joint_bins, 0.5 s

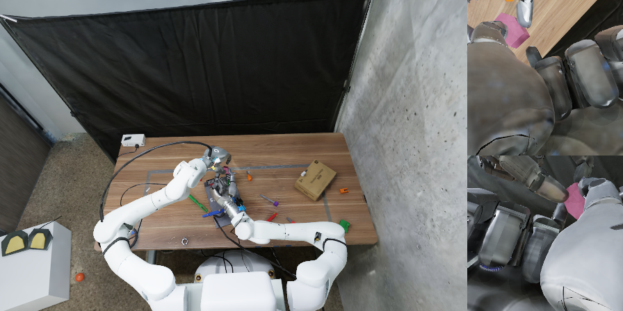R joints -6 -44 -83 -138 -156 37 45, 538 26 359, 82 -20 54, -31 -94 12, 20, tips -39 -150 230, -39 -179 232, -13 -144 130, 6 -146 130, 25 -150 123. L joints -15 55 59 -133 17 34 -53, 544 27 372, 12 -9 -99, 95 -29 15, 30, tips -36 143 235, -36 180 235, -12 143 138, 9 144 134, 28 149 125. Camera -86 2 1391, 56 -1 -83, -4 -100 -2

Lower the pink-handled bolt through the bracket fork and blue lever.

128 128 128 128 128 128 128 0 128 128 128 128 128 128 128 128 128 128 128 128 128 128 128 130 129 129 126 129 129 130 86 128 128 128 128 128 128 128 128 128 128 128 128 128 128 128
